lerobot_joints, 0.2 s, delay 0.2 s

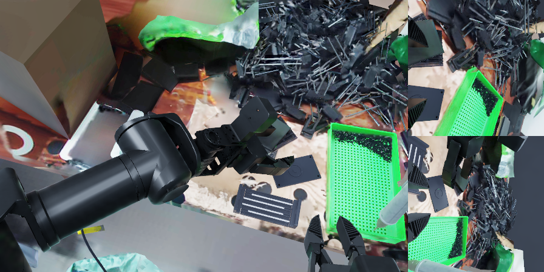R joints 34 -49 24 -156 -42 20 -66, 315 -202 140, 89 -13 -43, -14 -99 0, 33. L joints -64 16 -85 -77 57 26 -7, 515 -173 42, 30 -76 -58, -93 -37 0, 70. Camera 155 17 770, 48 -3 -88, -7 -100 0
{"right_j1.pos": 33.7, "right_j2.pos": -48.6, "right_j3.pos": 23.6, "right_j4.pos": -155.5, "right_j5.pos": -41.8, "right_j6.pos": 19.6, "right_j7.pos": -65.8, "right_grip.pos": 35, "left_j1.pos": -63.8, "left_j2.pos": 16.0, "left_j3.pos": -85.2, "left_j4.pos": -76.8, "left_j5.pos": 57.2, "left_j6.pos": 26.0, "left_j7.pos": -6.9, "left_grip.pos": 74}

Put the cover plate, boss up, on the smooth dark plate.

{"right_j1.pos": 33.7, "right_j2.pos": -48.6, "right_j3.pos": 23.6, "right_j4.pos": -155.5, "right_j5.pos": -41.8, "right_j6.pos": 19.6, "right_j7.pos": -65.8, "right_grip.pos": 35, "left_j1.pos": -65.9, "left_j2.pos": 12.9, "left_j3.pos": -87.3, "left_j4.pos": -75.3, "left_j5.pos": 55.8, "left_j6.pos": 26.7, "left_j7.pos": -11.5, "left_grip.pos": 74}
